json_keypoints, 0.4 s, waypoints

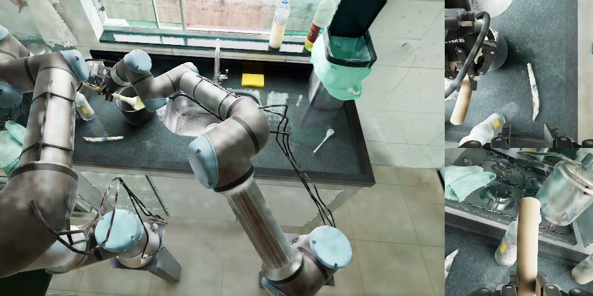R 529 520 202, 19 71 -68, 94 7 34, 22. L 391 566 303, 24 0 -97, -97 1 -24, 40. Camera -167 6 968, 52 2 -85, 7 -100 2
{"right": {"points": [506.1, 435.0, 283.4, 509.8, 518.4, 194.6, 549.2, 521.3, 208.9]}, "left": {"points": [361.6, 566.2, 419.3, 361.7, 566.6, 295.6, 419.8, 566.2, 310.1]}}

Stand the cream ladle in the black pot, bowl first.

{"right": {"points": [506.0, 434.9, 262.9, 520.0, 519.1, 178.0, 538.8, 520.5, 184.8]}, "left": {"points": [361.7, 566.2, 419.3, 361.5, 566.5, 295.5, 420.0, 566.2, 310.1]}}
